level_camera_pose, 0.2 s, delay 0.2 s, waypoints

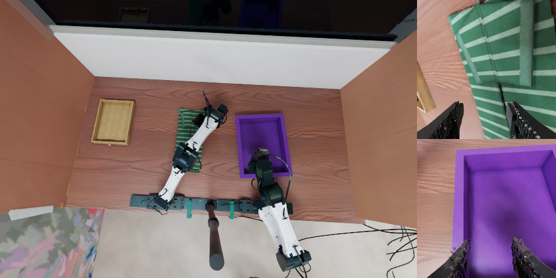R 238 966 168, 2 66 75, 100 0 -2, 37. L -71 1075 380, -57 78 26, 72 63 -30, 38. Camera 1164, 0 97 26, 100 0 0
R559741292502566575600500498037 L482769345443578526572563470038

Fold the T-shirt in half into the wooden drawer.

R560741292501566575600501498038 L481769352460585535560553441038
